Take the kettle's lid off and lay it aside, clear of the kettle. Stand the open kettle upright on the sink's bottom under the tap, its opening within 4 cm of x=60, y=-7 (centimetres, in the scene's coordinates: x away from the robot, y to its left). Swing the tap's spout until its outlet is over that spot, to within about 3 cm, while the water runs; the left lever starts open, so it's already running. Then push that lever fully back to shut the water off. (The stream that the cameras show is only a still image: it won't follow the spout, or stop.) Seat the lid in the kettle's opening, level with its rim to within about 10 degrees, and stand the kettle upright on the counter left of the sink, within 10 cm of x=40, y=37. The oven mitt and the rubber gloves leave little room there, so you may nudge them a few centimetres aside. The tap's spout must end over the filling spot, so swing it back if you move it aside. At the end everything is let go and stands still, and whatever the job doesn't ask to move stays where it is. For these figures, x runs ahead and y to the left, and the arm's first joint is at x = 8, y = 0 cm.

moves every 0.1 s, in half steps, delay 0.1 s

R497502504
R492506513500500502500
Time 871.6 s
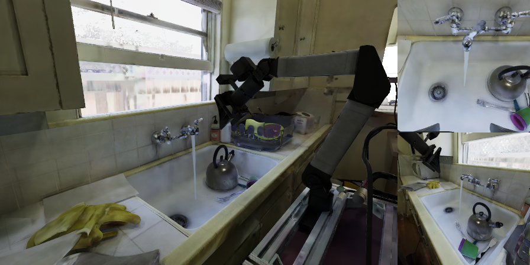C514 R527540435446568550567498574073

R482512528499500506500
R471524546499498508500
R463540565499498510500
R458556581496496512500
R457568593498494514500
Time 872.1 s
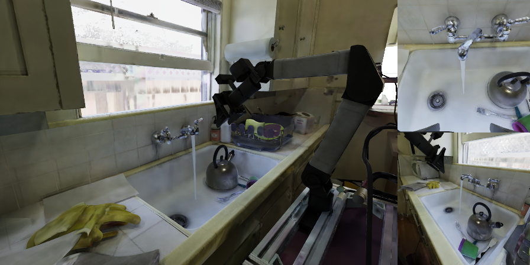C514 R522542445443563552569503572073

R459578601502492516500
R467590608504490517500
R476596612506488517500
R486596615507486519500
R498598615511486520500
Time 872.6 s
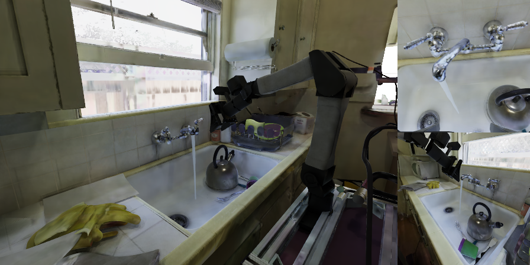C514 R519554466437556554569509572073

R511600609515484520500
R524604600517484521500
R536604590520482519500
R546600577522482517500
R552596562524482516500
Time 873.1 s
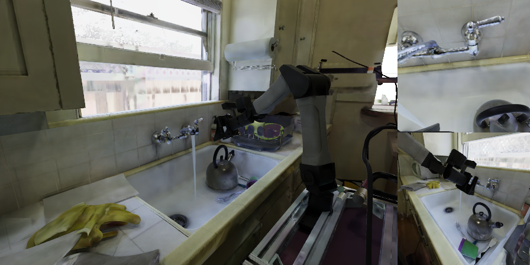C514 R529573490429541557566511574073

R556592546524484516500
R558588534522484513500
R556582520521484509500
R553576510521484507500
R547568498520486505500
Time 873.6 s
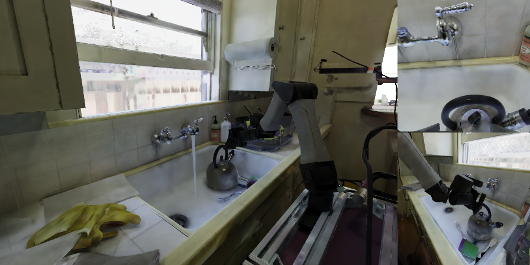C514 R541585499425528559564508577073

R538564489516488504500
R529558484510488501500
R517548480506490501500
R509542479502490500500
R503540476498492498500
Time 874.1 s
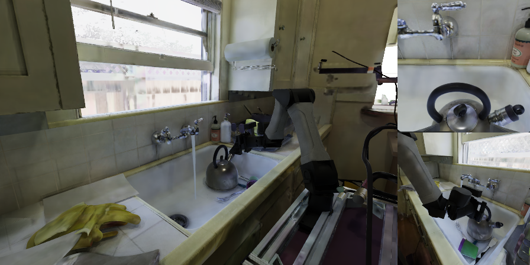C514 R546588501422520559561502579073

R504546474494494497500
R504550474490496497500
R504550474490496497500
R505546478490496497500
R504530486492498499500
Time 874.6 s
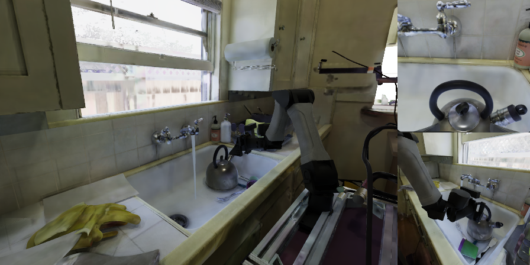C514 R546593499421521557559502581073

R503512494
hold
hold
hold
R482520514500502500470
R466542526500504500470
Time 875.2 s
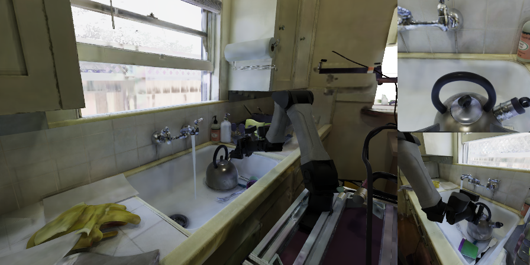C514 R547594498421522557559503581061

R468536528500504500483
R456528540502506500505
R452508554508508501500
R457500563510510501500
R460498555506512503500
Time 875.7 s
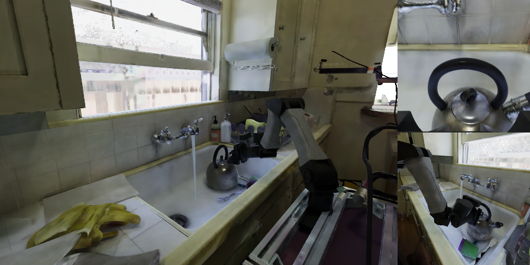C514 R539605502420524555557504582045

R465494548504512503500
R467490548504512503500
R472490542504510503500
R475492535502510502500
R480494529498510502500
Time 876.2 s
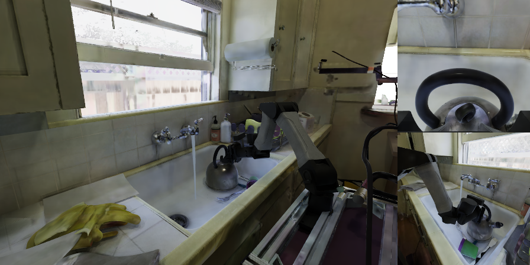C514 R534605507421522556558501581045

R480496529498508502500
R478496529498508502500
R476500527496508501500
R479504521494508501500
R484506516492508501500
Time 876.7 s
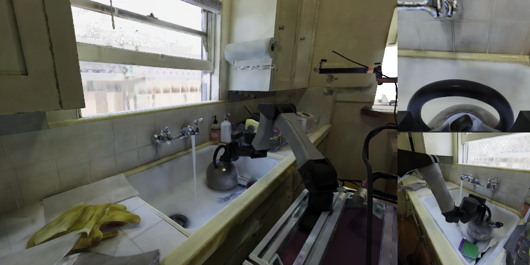C514 R532604510421520557558499581045

R488506512492508501500
R492506511492508501500
R492504511492508501500
R492504511492508501500
R493504509494506501500
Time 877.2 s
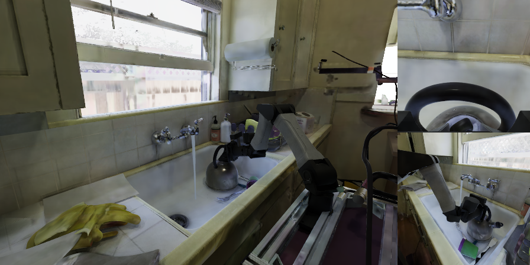C514 R531604511422521558560501580045

R495504505494504501500
R498504502
hold
hold
hold
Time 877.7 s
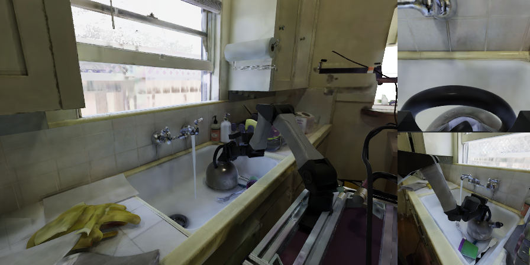C514 R530605511423523559561503579045

hold
hold
R500498500502500500460
R500498500502500500460
R502498500502500500469
R504498503502500500472
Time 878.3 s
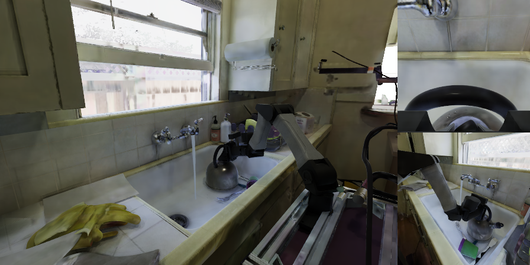C514 R530605511422523559561504579028

R504498503502500500472
R502498500502500500472
R502490500
R500482500
R500474500
R500466500
R502452498
R502440498
R518426484
R534414472
R552402461506500501490
R566394459508498501490
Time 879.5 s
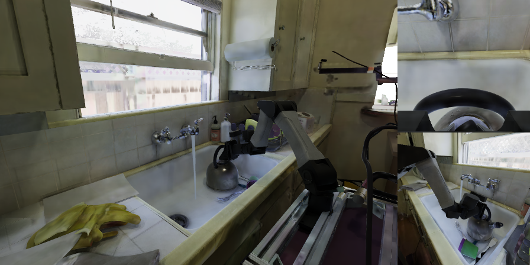C514 R533600507424526559562506578028

R574390448510496501490
R575390438510492501490
R559404442510490501490
R543420450510488499490
R519444462508488499490
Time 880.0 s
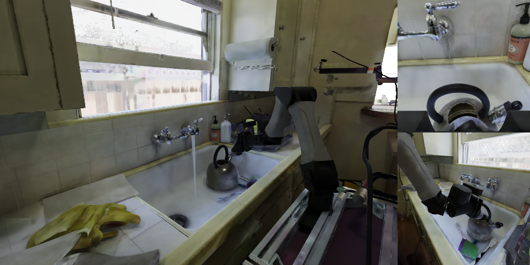C514 R548586500425524562565505576028

R502464468506488499490
R495474475504490501490
R495474479504490501490
R497472481506492501490
R496470483506492501490
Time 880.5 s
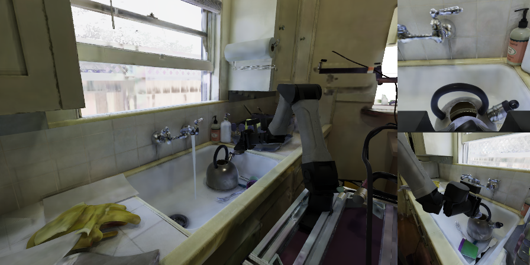C514 R549585497424524560563506577028

R498470488508494499490
R499474496508496499490
R500486498
hold
R502506498
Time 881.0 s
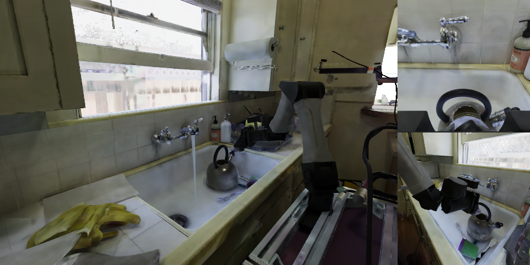C514 R548580496422522559561503579028

R502504500
R502502502
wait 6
R496502499
R477504495498498500490
R450506485498494500490
R417508472498492498490
R379510457496488497490
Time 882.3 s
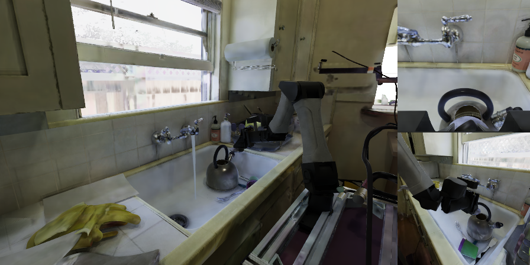C514 R545581494421523557559502581028

R355512439496488497490
R345508428498488498490
R341506413500492500490
R337496398502492502490
R335490380503492505490
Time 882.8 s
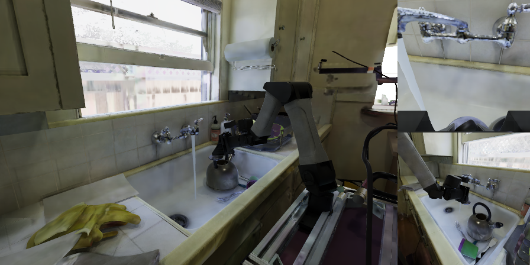C514 R512586474413528541543503590028

R340484362505492507490
R350480348505492509490
R362476333505494511490
R377470325504494513490
R394464318504496515490
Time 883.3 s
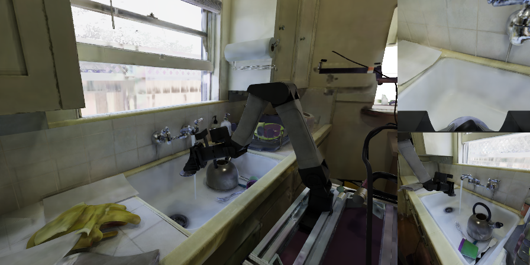C514 R481590436408531524526502597028

R415462314504496517490
R435460317501498518490
R454460324499498520490
R471460336497500520490
R483458350495500520490
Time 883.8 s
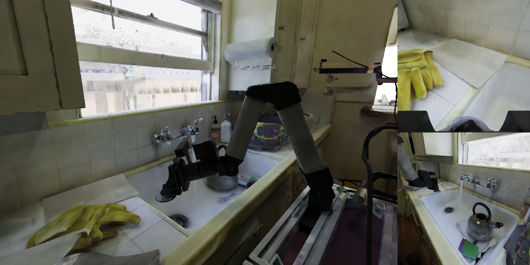C514 R469590389405529508509501600028

R493456366493502519490
R500456387493504519490
R503460409491506519490
R503462436492506517490
R501464464492508515490
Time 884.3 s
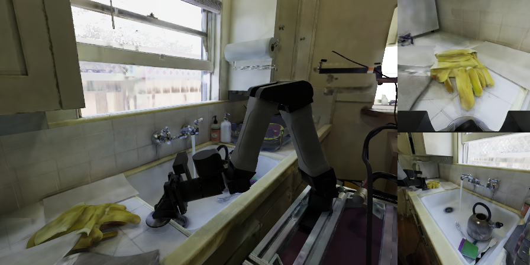C514 R470588367404526502502501600028

R496466485492510515490
R494466497494510515490
R492466499494508513490
R492470497494508513490
R493472495494506511490
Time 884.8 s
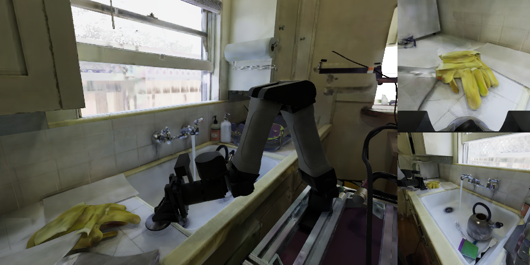C514 R470587366403525504505502600028

R493472495492506511490
R495474493495504509490
R496480497495502507490
R496486499497502506490
hold
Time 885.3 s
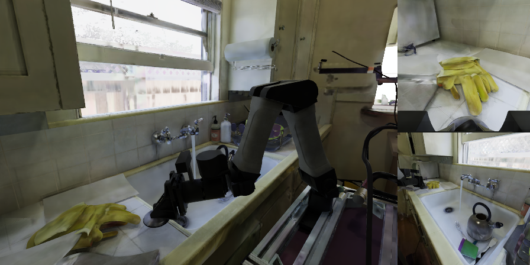C514 R469584365402519506507505600028

hold
R502506498
R502506498
R502506498
R502506500
R502506500
R502506500
R500504500
R500504500
R500518500
R500528500
R500538500
R502544500
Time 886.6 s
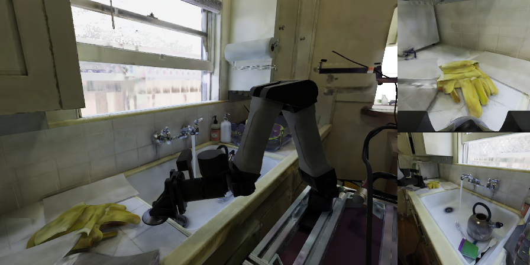C514 R469583365402517506507506600028

R504546501501500494490
R502540500
R502538500
R502540500
R502540500
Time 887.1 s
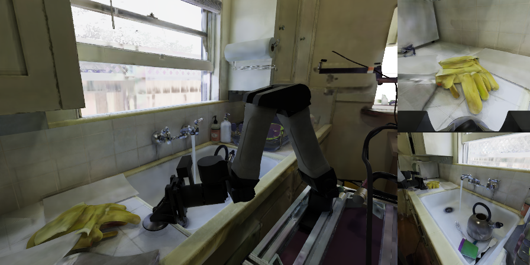C514 R469588365402518506507505600028

R502536500
R502530500
R502524500
R502522500
R502524500
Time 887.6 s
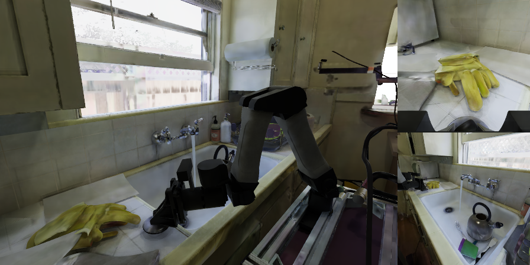C514 R469589365402518506507505600028

R504524501
R504522501
R502512500
R500506500
hold
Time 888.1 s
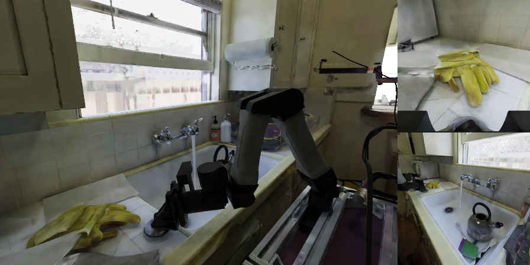C514 R470592365402520506507505600028

R498502500500500500530
R498500498500500500530
R498498500500500500529
R498500500500500500508
hold
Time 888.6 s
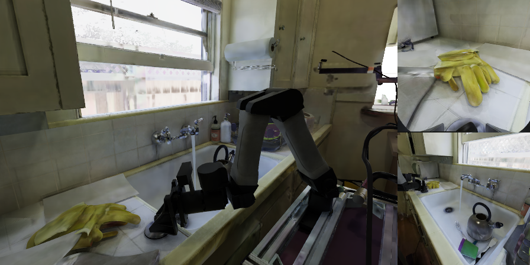C514 R470593365402520506507505600059

hold
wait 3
R508476499
R516452498
R531414498
R543380498
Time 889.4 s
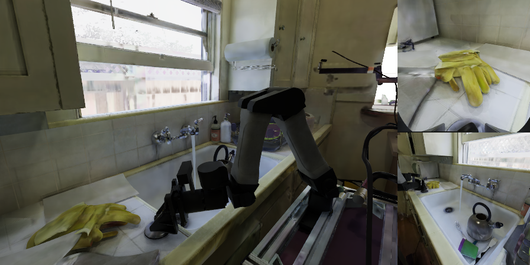C514 R471588365402519506507505600058

R542388500
R542422502501500492500
R537486507504502482500
R533530509505502477500
R529540508505502478500
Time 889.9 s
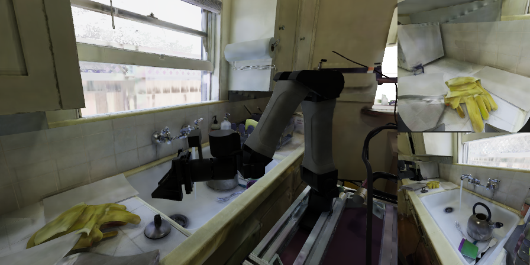C514 R474568364401513505506507600058

R525530506504502484500
R522520505502502488500
R520516505501500490500
R515510506501500492500
R510498503
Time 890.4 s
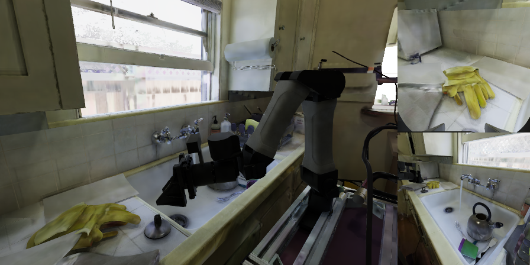C514 R476572364402520506507505600058

R504494503
R500496502
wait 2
R499502504
R496504516506502499500
R493506533512502498500
R490508557519502497500
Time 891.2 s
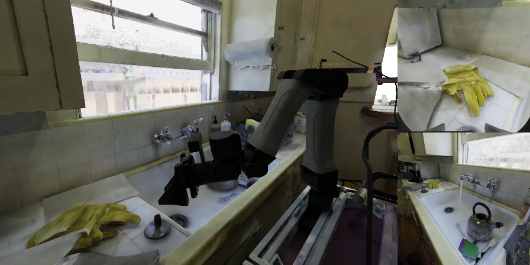C514 R477571367402520507508503600058

R486512585529504494500
R484516601536502489500
R484520611542498486500
R487522621549496483500
R487522636553494479500
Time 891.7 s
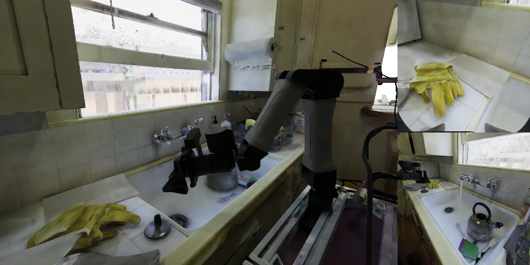C514 R477573388405523520517486598058

R492522644556492476500
R502524656558492474500
R513524663559490470500
R525524667559488468500
R537522669557486466500
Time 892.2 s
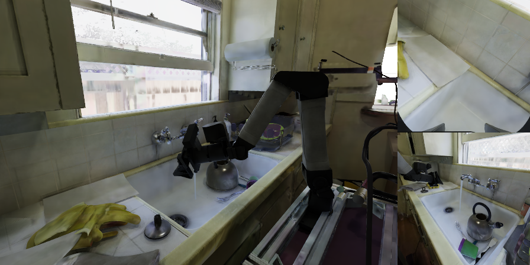C514 R482576423411529534518455587058

R547520668558484464500
R559520666556484463500
R569518659554482461500
R578516650552482461500
R585514643550480463500
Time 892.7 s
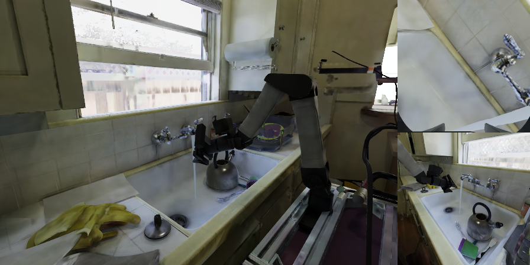C514 R500578459419536546508428569058

R591512632547480464500
R594514620543480464500
R594512608541478465500
R592508596539478469500
R589508585536478471500
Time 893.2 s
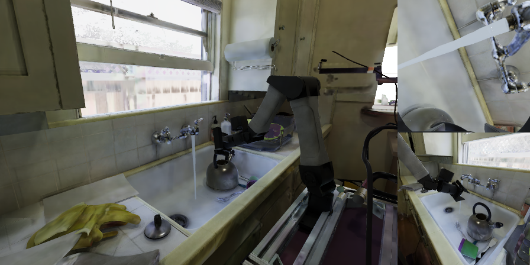C514 R525579485426539555491414550058

R583506572532480474500
R571506558528480476500
R558506549525482479500
R545506539521482483500
R530508529518484486500
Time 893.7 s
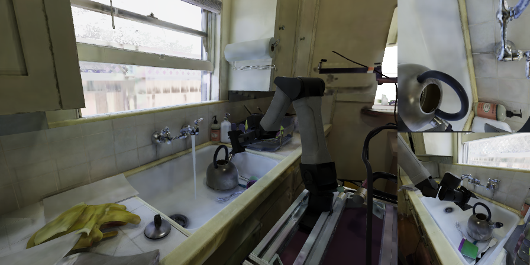C514 R545579497431541559477409536058

R513508520514484490500
R498508514509486493500
R490508511506488497500
R488508510504490499500
R490508513504490499500
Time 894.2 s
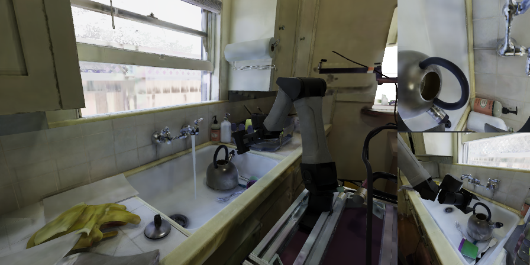C514 R547579498430541559474409532058

R490508513504490499500
R492508513504492499500
R495508509502494498500
R497502506
R497498504
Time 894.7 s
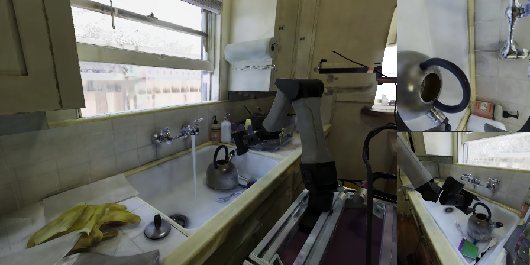C514 R545580499429541557472409530058

hold
hold
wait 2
R482510514502500500500
R462518527
R447524535504498501500
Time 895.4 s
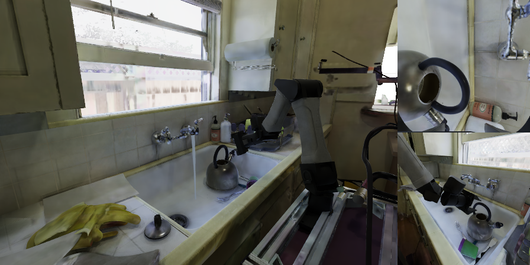C514 R543583502428541555471409530058

R442516536508500503500
R458498526510502503500
R470488528510506503500
R477484531510508503500
R482484530510508503500
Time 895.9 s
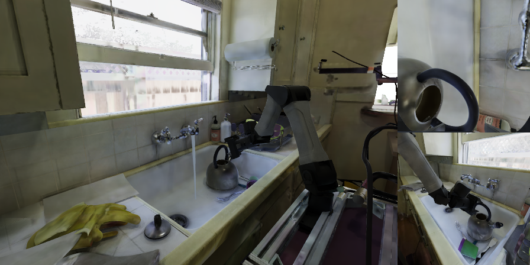C514 R536587505426541553470409529058

R479492523508508503500
R479496519506508503500
R481496522506508503500
R483490520506508503500
R485488518506508503500
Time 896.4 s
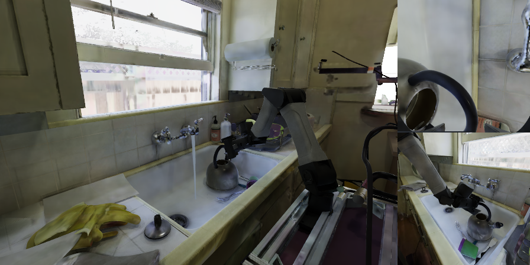C514 R533588508426541553470409528058

R485488518506508503500
R483492520506508503500
R481496518504508503500
R486496514504508503500
R490492511504508503500
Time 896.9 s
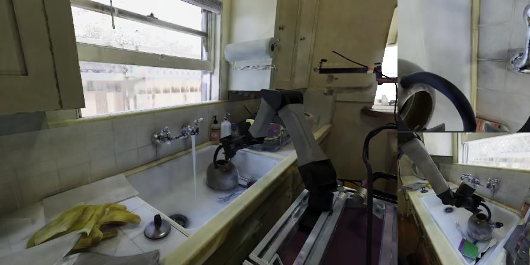C514 R531589510426540554470408527058

R495490509504508503500
R497488508504508503500
R495490507504508503500
R495490507504508503500
R495490507504506503500
R497492506504504503500
